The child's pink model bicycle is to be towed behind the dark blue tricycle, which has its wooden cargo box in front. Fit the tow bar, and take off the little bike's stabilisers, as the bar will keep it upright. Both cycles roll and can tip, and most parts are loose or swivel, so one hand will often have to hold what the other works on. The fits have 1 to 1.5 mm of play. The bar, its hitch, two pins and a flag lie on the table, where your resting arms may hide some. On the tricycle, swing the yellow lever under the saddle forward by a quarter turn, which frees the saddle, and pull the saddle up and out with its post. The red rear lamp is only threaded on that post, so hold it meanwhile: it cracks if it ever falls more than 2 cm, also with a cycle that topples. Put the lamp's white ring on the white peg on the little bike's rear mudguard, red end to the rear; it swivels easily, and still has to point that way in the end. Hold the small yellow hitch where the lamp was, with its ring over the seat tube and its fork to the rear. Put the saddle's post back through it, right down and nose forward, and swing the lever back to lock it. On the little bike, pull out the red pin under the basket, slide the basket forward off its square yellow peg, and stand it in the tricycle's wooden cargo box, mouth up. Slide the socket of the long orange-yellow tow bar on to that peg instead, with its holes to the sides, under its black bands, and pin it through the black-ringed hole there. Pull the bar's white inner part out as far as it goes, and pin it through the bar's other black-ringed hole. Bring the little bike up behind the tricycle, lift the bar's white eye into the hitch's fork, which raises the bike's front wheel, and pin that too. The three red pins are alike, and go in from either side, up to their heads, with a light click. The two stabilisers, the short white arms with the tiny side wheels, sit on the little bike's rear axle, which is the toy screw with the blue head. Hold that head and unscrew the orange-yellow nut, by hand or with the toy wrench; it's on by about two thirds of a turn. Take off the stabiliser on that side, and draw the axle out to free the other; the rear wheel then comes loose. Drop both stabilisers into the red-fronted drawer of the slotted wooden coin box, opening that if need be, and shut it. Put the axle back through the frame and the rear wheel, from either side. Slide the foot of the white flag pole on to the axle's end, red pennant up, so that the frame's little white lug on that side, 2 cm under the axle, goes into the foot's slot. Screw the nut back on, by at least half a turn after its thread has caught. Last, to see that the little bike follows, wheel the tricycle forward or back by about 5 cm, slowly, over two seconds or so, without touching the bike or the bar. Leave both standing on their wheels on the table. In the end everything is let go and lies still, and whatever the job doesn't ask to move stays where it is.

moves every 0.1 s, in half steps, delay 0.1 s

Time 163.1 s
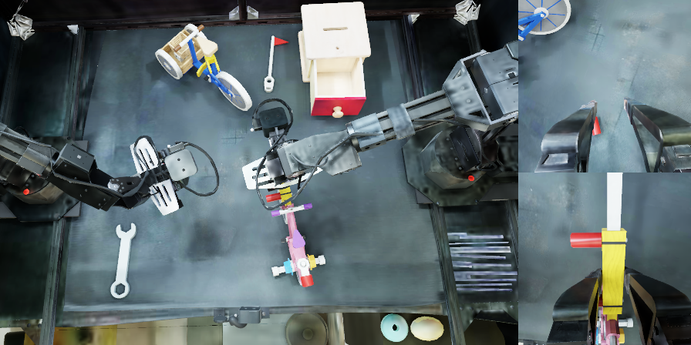C572 R508704312498598520597497524021 L455708322541578548543530415029

L435530519459476510500
L455522512474484509500
L461526510476486507500
L464532506478488507500
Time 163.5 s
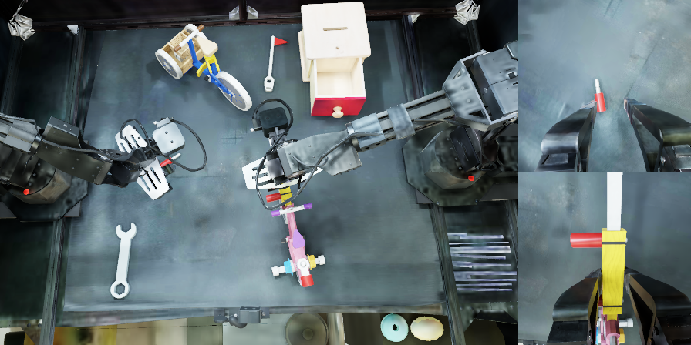C572 R508704312498598520597497524021 L446711325531588536554515417029

L465532510476486507500
L474524507484490507500
L482524503486492505500
L488526501488496505500
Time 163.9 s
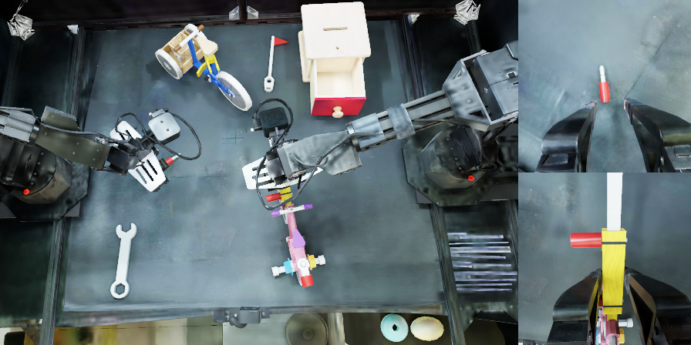C572 R508704312498598520597497524021 L442715326526592527560507420029

L488528503488494505500
L488528503488494505500
L488530501490494506500
L490530502490494506500
